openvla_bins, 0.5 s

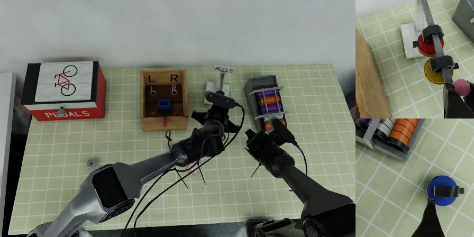R 280 103 867, 33 15 93, 56 76 -32, 52. L 128 -12 855, 23 -29 93, 93 34 -12, 14. Camera 909, 4 -42 -91

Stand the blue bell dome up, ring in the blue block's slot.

128 128 128 128 128 128 133 127 128 128 129 129 129 19
